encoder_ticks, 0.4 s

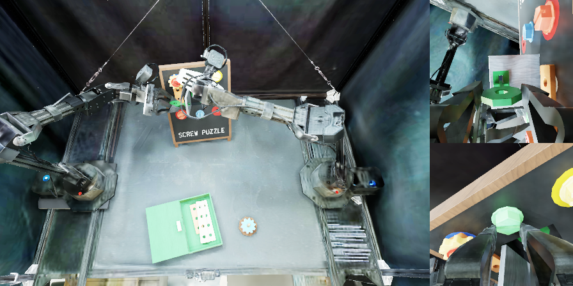R joints -17 24 -29 -48 69 104, 297 42 285, 78 21 -60, -14 -86 -49, 23. L joints 55 -11 37 -86 50 85, 222 109 243, 0 -95 -31, 92 12 -38, 40. Camera -286 -20 962, 44 -1 -90, -1 -100 0
1858,2323,1713,1507,2829,3237,23,2679,1928,2466,1069,2618,3014,40

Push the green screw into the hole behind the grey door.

1873,2297,1723,1494,2845,3244,0,2684,1929,2465,1050,2620,3017,0
